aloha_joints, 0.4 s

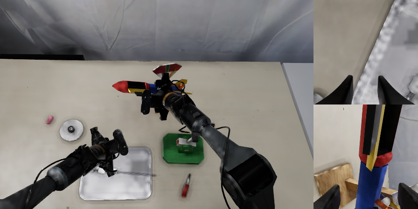R joints 30 110 -79 -10 19 -57, 458 -47 174, 66 28 -69, 73 -2 69, 64. L joints -38 85 -42 16 27 17, 270 121 106, 44 -14 -89, -85 -38 -36, 26. Camera -4 -3 926, 48 -5 -88, -2 -100 4
[-0.671, 1.480, -0.728, 0.284, 0.472, 0.294, 0.26, 0.524, 1.928, -1.372, -0.167, 0.328, -0.990, 0.66]

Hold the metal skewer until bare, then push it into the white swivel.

[-0.719, 1.621, -0.842, -0.094, 0.616, 0.801, 0.24, 0.526, 1.928, -1.372, -0.167, 0.328, -0.982, 0.66]
